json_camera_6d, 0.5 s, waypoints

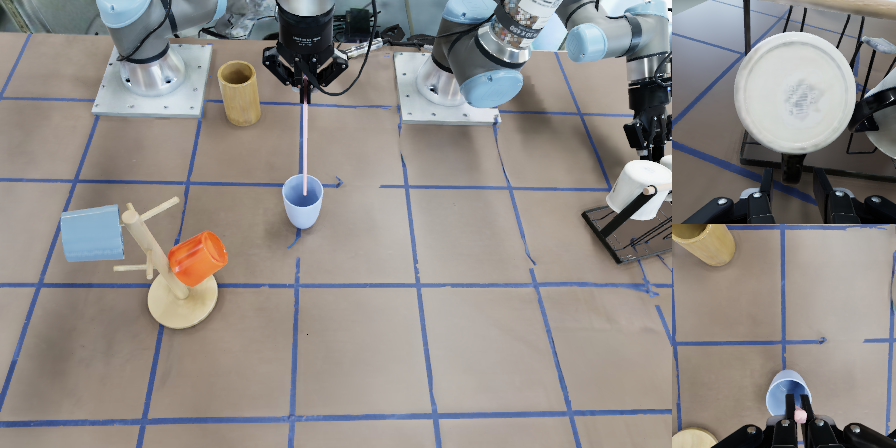R -50 -213 717, -7 45 89, 100 1 7, 7. L 700 -143 966, 18 97 18, -92 23 -32, 35. Camera 804, 6 -50 -87
{"right": {"position": [-0.050, -0.213, 0.717], "rotation": [-0.023, -0.894, 0.447, 0.997, 0.010, 0.071], "gripper": 0.007}, "left": {"position": [0.700, -0.143, 0.966], "rotation": [0.354, 0.111, -0.928, -0.918, 0.232, -0.323], "gripper": 0.035}}

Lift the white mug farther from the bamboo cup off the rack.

{"right": {"position": [-0.058, -0.154, 0.798], "rotation": [-0.029, -0.896, 0.444, 0.997, 0.005, 0.076], "gripper": 0.000}, "left": {"position": [0.705, -0.106, 0.972], "rotation": [0.368, 0.106, -0.924, -0.912, 0.235, -0.336], "gripper": 0.000}}
